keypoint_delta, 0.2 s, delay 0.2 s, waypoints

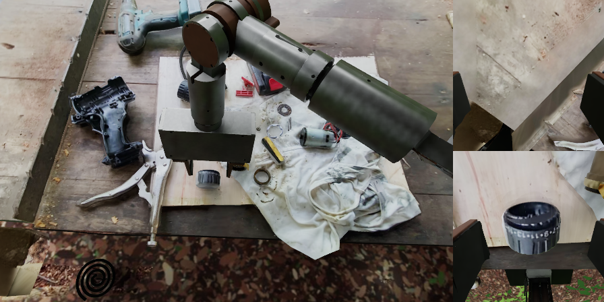R -24 526 197, -2 99 -15, 100 1 -5, 66. L -472 435 216, -1 96 28, 74 -18 64, 72. Camera 599, 1 91 40, 100 -2 0

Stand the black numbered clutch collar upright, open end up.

R500510500505500500495500500 L500500500
